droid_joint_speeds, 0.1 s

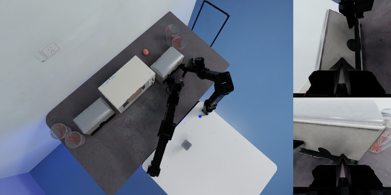R joints -31 95 38 19 -39 -27, 384 -409 65, 83 23 -51, 25 -97 -2, 0. L joints -64 147 113 18 -26 68, 385 -279 94, 78 -57 -28, -37 -4 -93, 0. Camera 154 203 1314, 18 -19 -96, -72 -69 0

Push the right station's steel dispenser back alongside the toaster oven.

[0.15, 0.28, 0.35, 0.00, 0.13, 0.11, 1.00, 0.15, 0.25, 0.49, -0.22, 0.15, 0.05, 1.00]
